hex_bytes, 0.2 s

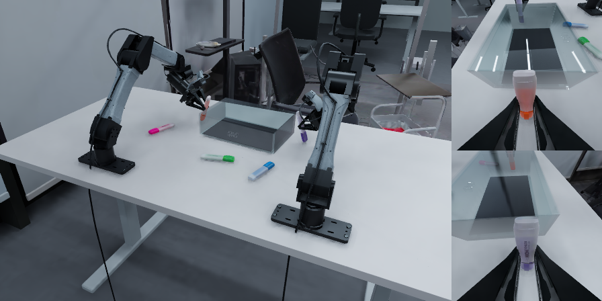R 284 546 1170, -67 59 46, 56 -1 83, 24. L -91 542 1345, 72 58 -38, -47 2 -88, 24. Camera 616, 0 49 87, 100 1 0

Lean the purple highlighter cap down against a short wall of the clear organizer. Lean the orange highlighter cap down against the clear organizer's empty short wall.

8027F98047F58027F8E337FE8047FB800800800E28
